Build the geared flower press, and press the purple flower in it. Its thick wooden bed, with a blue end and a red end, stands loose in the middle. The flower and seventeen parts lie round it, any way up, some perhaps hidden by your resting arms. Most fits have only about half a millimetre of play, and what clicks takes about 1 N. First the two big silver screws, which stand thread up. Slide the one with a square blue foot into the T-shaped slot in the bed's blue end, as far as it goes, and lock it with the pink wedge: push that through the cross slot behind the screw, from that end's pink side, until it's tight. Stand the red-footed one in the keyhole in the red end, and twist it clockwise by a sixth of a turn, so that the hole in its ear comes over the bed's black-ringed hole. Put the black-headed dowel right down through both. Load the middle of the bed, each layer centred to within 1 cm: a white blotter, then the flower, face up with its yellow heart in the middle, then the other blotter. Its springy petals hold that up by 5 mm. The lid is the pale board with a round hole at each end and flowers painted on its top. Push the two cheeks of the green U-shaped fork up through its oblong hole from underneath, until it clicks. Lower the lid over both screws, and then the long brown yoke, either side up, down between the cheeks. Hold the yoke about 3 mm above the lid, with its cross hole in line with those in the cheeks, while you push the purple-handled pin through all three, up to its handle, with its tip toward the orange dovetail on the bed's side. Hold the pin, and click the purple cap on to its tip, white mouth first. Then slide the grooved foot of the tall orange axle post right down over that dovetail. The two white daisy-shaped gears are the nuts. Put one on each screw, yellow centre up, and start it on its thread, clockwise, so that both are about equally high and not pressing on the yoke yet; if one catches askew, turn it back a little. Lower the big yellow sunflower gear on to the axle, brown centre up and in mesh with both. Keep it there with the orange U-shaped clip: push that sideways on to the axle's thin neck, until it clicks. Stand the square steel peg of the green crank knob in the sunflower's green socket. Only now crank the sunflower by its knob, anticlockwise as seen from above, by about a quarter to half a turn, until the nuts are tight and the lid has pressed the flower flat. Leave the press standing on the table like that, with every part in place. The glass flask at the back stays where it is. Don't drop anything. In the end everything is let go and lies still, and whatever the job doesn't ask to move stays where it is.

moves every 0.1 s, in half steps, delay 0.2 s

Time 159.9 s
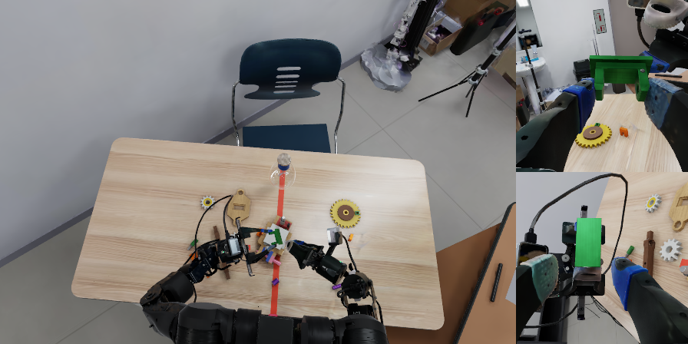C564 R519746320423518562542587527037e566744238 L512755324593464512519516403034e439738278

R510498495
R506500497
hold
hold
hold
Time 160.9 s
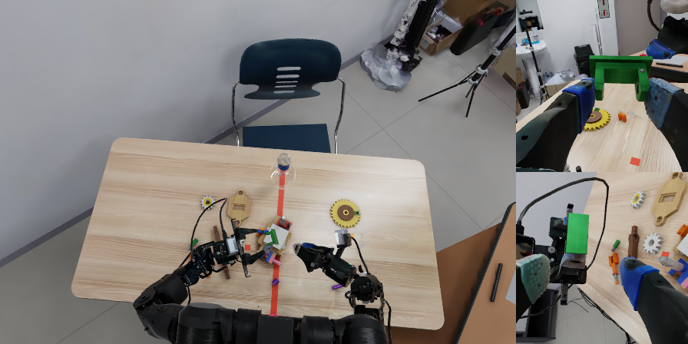C564 R528750319427529561554580526050e568743237 L506760323595480522524505403034e433732274

R617560528501510442500 L394568483449476557490e440400481
R617564526499508438500 L394566481449476557490e455404492
R615564524499508438500 L394566483449478557490
R613560524499508442500 L395560489451478555490
R612562522497508442500 L395558489451476557490
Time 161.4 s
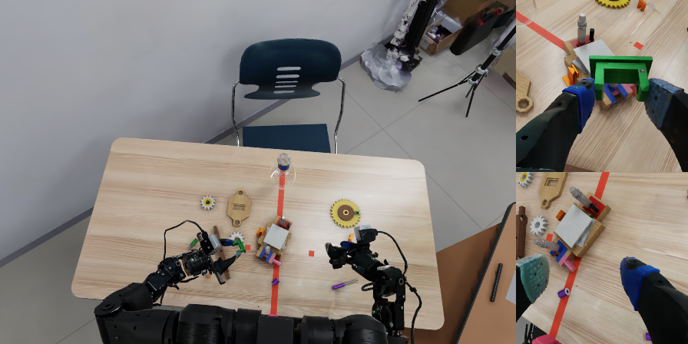C564 R559767325459563566590538520050e576740240 L479775319583540538549479415034e420714269

R588548518498506454500 L399556493451476555490
R562534515499504468500 L403554493452476550490
R529516509501502484500 L403554496454476552490
R508504503 L407556496452476550490
L412554500452476548490
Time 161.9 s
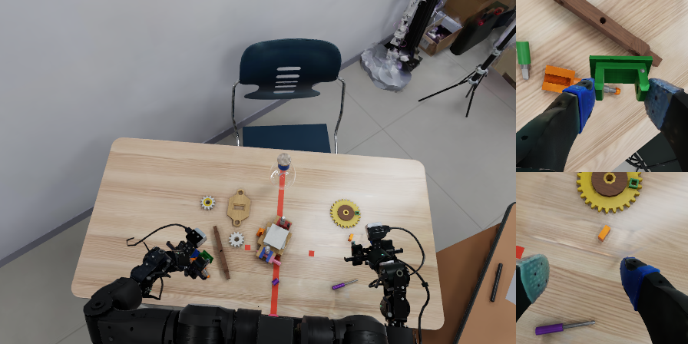C564 R578778329487574566599505515050e579739243 L452789313542589519577477441034e420710271

L414556502454476550490
L430558504462480542490
L448560503467484533490
L470550505480490520490
L491538507489496511490
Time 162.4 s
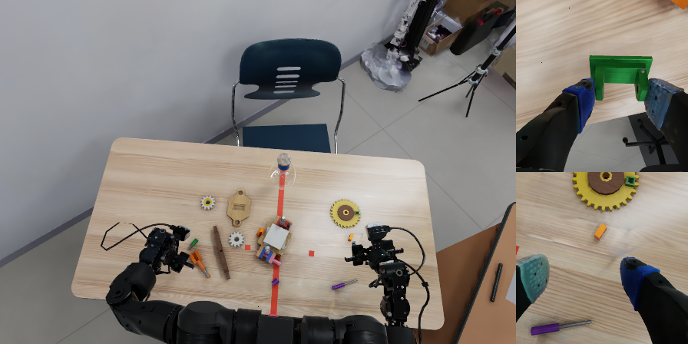C564 R578778329487574566599505515050e580739243 L431802312500599485594495465034e426722279

L501520506
L504506502
hold
hold
hold
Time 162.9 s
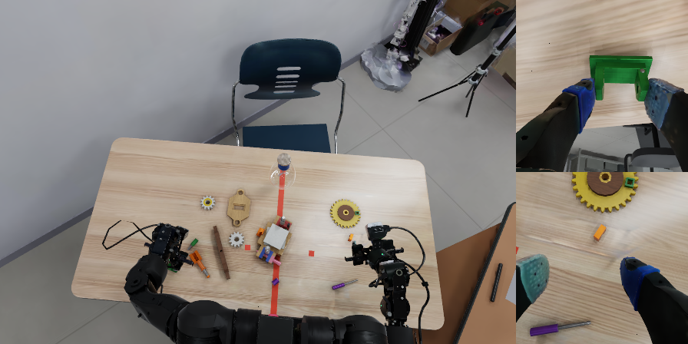C564 R579778329487574566599504515050e580739244 L430806313496598481594497467034e432728285

L500506498
L500510498
L502512498
L502512500
L500508500
L500506502
L502504502
